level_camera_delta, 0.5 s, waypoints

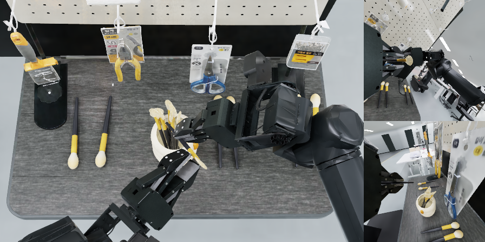R 5 883 351, -75 66 9, 63 75 -19, 7. L 7 860 283, 68 -7 73, 46 81 -35, 26. Camera 1143, 0 92 39, 100 0 0

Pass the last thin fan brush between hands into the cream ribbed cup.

R500500500500500500493 L513500521500500500499
